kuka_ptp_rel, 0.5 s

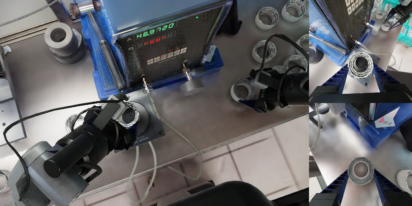R joints 14 -62 -14 -111 -92 64 -143, 310 -335 41, 38 51 -77, 79 -61 -1, 69. L joints -36 41 -16 -138 60 90 81, 342 36 175, 36 -58 -73, -85 -52 0, 69. Camera 202 7 926, 19 -7 -98, -35 -94 0

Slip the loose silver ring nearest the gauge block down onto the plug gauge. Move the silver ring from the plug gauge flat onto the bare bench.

R: PTP_REL {A1 0.22, A2 -1.78, A3 0.99, A4 -14.58, A5 4.19, A6 -0.02, A7 12.45}
R: GRIP(55.2)
L: PTP_REL {A1 14.19, A2 9.29, A3 14.04, A4 -4.76, A5 9.14, A6 -4.47, A7 5.26}
L: GRIP(55.4)
